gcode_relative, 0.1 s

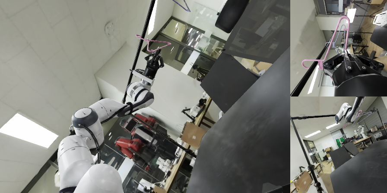R 770 -91 581, 23 -97 3, 1 -3 -100, 6. Camera -57 -547 340, 69 70 19, 47 -24 -85

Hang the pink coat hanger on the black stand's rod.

G91 G1 X-0.1 Y-0.3 Z-2.8 A0.0 B0.0 C0.0 S0.0
